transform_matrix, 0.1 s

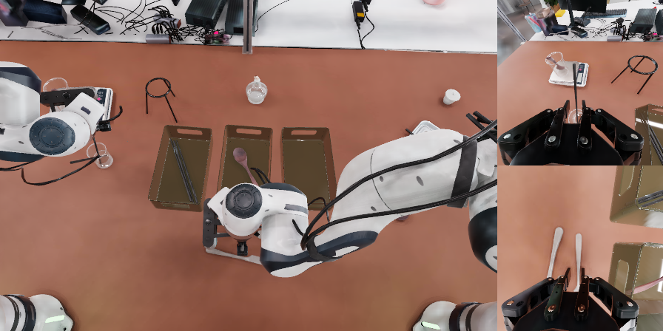R 240 10 21, 7 2 -100, 100 4 7, 27. L 501 449 167, 57 27 -78, 27 -95 -14, 31. Camera -5 5 961, 45 -1 -89, 1 -100 2
right matrix: -0.038 0.997 0.071 0.240 0.999 0.036 0.020 0.010 0.017 0.072 -0.997 0.021; gripper: 0.027
left matrix: 0.779 0.269 0.566 0.501 0.129 -0.953 0.274 0.449 0.613 -0.140 -0.777 0.167; gripper: 0.031

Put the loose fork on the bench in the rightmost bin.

right matrix: -0.030 0.994 0.104 0.245 0.999 0.028 0.016 0.013 0.013 0.104 -0.994 0.011; gripper: 0.026
left matrix: 0.779 0.269 0.566 0.501 0.129 -0.953 0.275 0.449 0.613 -0.141 -0.777 0.167; gripper: 0.032
